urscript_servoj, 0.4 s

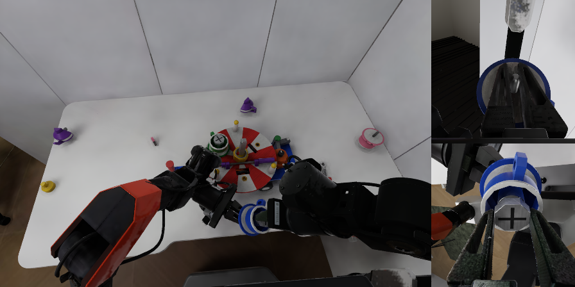R joints 58 91 -87 55 4 69, 161 -54 211, 18 44 -88, -14 -87 -47, 29. L joints -40 118 -65 3 -83 -128, 175 -25 151, -59 -80 -9, 81 -58 -11, 8. Camera 73 61 688, 51 -5 -86, -9 -100 0
servoj([1.0077, 1.5852, -1.5262, 0.9624, 0.0718, 1.2096]) # right
rq_move(176) # right
servoj([-0.6913, 2.0613, -1.1286, 0.0588, -1.4430, -2.2324]) # left
rq_move(234) # left

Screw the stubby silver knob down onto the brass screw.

servoj([1.0077, 1.5873, -1.5250, 0.9604, 0.0642, 1.6276]) # right
rq_move(216) # right
rq_move(255) # left
